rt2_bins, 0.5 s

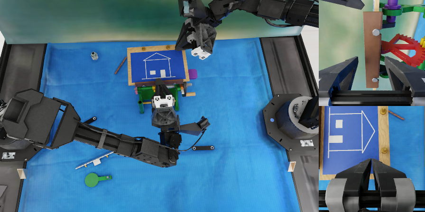R 189 -69 224, -1 63 -77, 100 3 1, 0. L 75 -10 191, 100 6 1, 1 0 -100, 42. Camera -207 3 771, 36 -1 -93, -3 -100 0

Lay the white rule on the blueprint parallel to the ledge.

0 128 128 128 128 128 128 255 122 100 147 91 174 125 168
